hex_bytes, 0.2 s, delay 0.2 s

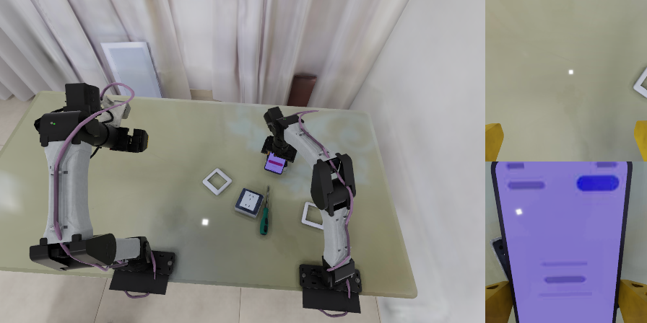R 164 857 520, 7 98 16, 94 -1 -35, 73. L -324 608 415, 4 87 48, 99 1 -10, 94. Camera 914, 2 87 50, 100 -3 0

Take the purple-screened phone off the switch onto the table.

8308236FA800800800516800800800800800800000
